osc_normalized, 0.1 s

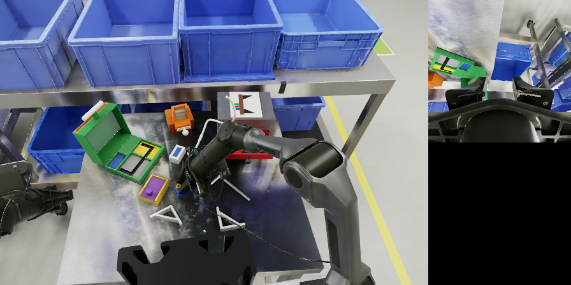R 336 21 44, -10 66 -75, 99 15 0, 23. L 268 332 162, 64 8 -76, -12 99 1, 43. Camera -116 -6 739, 65 -9 -76, -14 -99 0

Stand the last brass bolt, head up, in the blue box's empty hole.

[0.008, -0.027, 0.069, 0.000, 0.000, 0.000, 0.35, 0.000, 0.000, 0.000, 0.000, 0.000, 0.000, -0.04]
